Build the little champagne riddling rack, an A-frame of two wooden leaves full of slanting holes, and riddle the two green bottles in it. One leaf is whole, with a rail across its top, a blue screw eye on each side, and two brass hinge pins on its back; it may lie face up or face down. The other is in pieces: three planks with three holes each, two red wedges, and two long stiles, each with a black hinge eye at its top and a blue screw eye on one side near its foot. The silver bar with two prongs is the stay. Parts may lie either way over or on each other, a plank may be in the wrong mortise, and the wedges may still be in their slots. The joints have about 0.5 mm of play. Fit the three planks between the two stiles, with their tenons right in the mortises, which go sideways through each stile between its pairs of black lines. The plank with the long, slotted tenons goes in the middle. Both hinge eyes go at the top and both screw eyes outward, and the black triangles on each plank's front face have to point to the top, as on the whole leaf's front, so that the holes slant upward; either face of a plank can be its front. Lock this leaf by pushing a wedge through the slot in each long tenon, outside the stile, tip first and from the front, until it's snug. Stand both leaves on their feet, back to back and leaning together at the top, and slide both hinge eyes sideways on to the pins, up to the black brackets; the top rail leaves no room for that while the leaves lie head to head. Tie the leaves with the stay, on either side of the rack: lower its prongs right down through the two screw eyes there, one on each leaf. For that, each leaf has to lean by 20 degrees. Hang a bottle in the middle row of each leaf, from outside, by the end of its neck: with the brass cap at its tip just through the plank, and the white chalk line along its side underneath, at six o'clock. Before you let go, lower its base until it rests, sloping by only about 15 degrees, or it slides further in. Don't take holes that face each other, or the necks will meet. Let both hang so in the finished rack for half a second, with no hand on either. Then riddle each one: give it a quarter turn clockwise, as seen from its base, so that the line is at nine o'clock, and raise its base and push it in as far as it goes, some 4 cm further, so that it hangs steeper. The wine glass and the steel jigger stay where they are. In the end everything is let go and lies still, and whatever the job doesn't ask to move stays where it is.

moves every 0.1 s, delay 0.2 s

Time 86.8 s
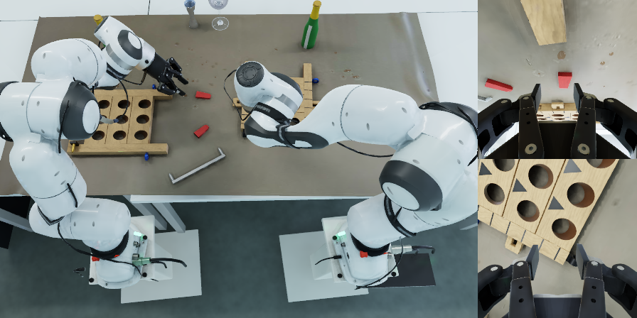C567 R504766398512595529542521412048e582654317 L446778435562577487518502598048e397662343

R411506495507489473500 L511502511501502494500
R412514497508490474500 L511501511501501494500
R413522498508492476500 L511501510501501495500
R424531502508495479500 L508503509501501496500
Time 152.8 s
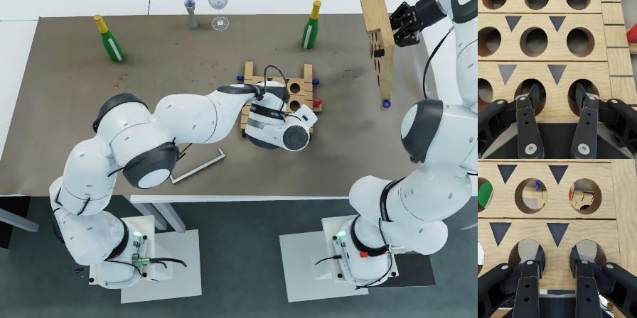C567 R601714431438578499502501400033e602652321 L538790404504583556600500493054e442675332

hold
hold
L500500500500500500460
L500500500500500500460
L500500500500500500460
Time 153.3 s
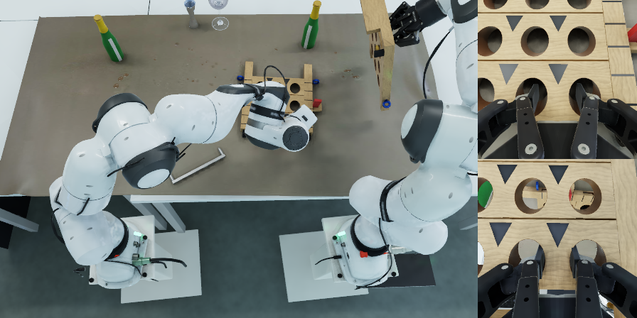C567 R600714431438578499502501400033e602652321 L538790404504583556600500493054e442674332

L500500500500500500462
L500501500500500500467
L500501500500500500467
L500501500500500500467
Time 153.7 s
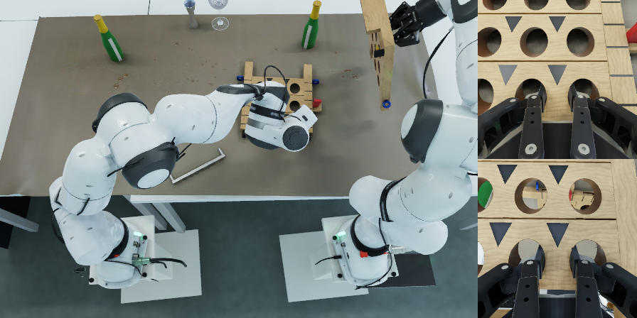C567 R600714431438578499502501400033e602652321 L538790404504583556600500493033e442674332

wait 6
L500495501498500500490
L500490501496500500490
L500476503490500501490
L500463505484500501490
L502445510480499501490
L504432514478499500490
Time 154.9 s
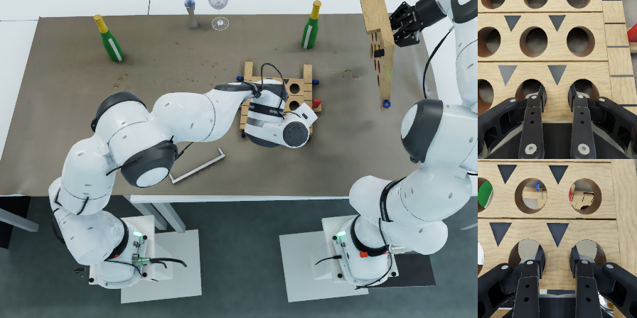C567 R600714431438578499502500400033e602652321 L537788404503587550600501493033e440673333

L505426517478499500490
L507424519478499500490
L509424520480499499490
L512424520482499498490
